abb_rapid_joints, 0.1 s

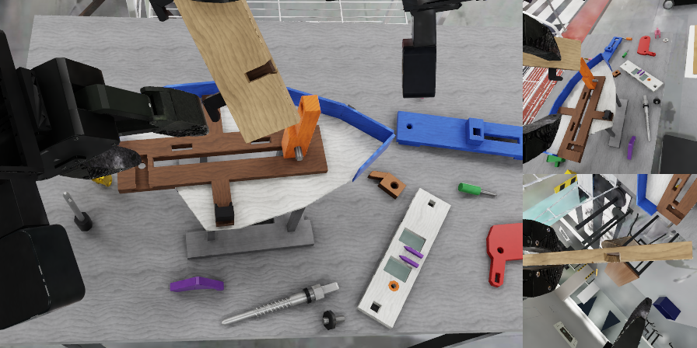R joints -106 -44 95 -81 59 -46 -29, 518 4 464, 7 93 -35, -73 29 62, 13. L joints -88 60 -69 -133 1 -2 -67, 383 34 413, 29 -52 -81, -11 82 -56, 72. Camera 153 3 867, 40 -10 -91, -6 -99 8
T_ROB_R: MoveAbsJ [-106.1,-44.4,94.8,-81.1,58.7,-46.4,-28.7], vmax, fine, tool0;
T_ROB_R: g_MoveTo 13.2;
T_ROB_L: MoveAbsJ [-87.9,60.2,-69.1,-132.7,1.1,-2.1,-67.3], vmax, fine, tool0;
T_ROB_L: g_MoveTo 71.9;

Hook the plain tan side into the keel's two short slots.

T_ROB_R: MoveAbsJ [-109.2,-34.3,97.3,-69.1,78.5,-46.3,-47.5], vmax, fine, tool0;
T_ROB_R: g_MoveTo 0.0;
T_ROB_L: MoveAbsJ [-78.9,70.0,-71.9,-139.1,-1.9,6.3,-55.0], vmax, fine, tool0;
T_ROB_L: g_MoveTo 71.7;
